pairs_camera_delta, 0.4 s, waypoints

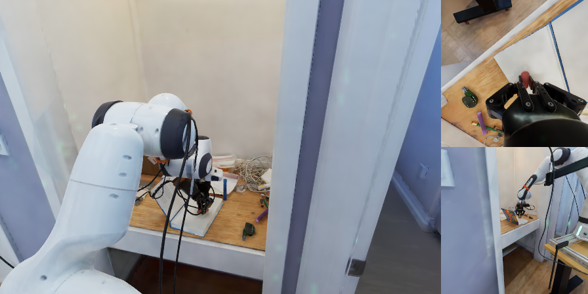R -80 276 1090, -1 91 41, -65 -32 69, 21. Camera 766, -1 -90 -43

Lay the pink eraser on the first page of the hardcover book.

position x=+5 y=+3 z=+12 rotation rx=+0.8 ry=-0.7 rz=-1.6 grip=+22
